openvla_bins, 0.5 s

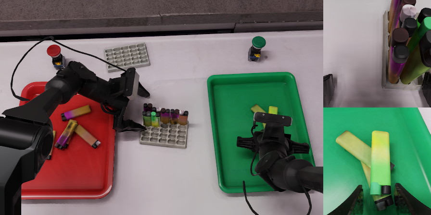R 276 66 895, 24 -28 93, 97 9 -22, 34. L -50 9 939, 71 37 60, -7 88 -46, 99. Camera 871, 0 -43 -90

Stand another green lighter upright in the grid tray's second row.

129 128 131 126 128 128 87 128 128 128 128 128 128 255
